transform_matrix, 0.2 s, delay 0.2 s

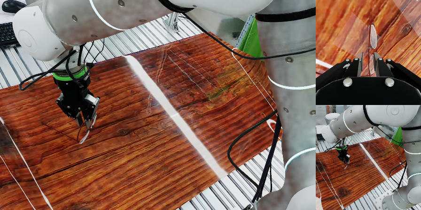R 534 146 44, -22 -18 -96, -74 -62 28, 21. Camera -20 472 790, 49 -53 -69, -57 -80 22
matrix: 0.640 -0.738 -0.215 0.534 -0.768 -0.615 -0.176 0.146 -0.003 0.278 -0.961 0.044; gripper: 0.021

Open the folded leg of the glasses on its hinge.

matrix: 0.640 -0.736 -0.222 0.534 -0.769 -0.614 -0.179 0.146 -0.004 0.285 -0.959 0.044; gripper: 0.000
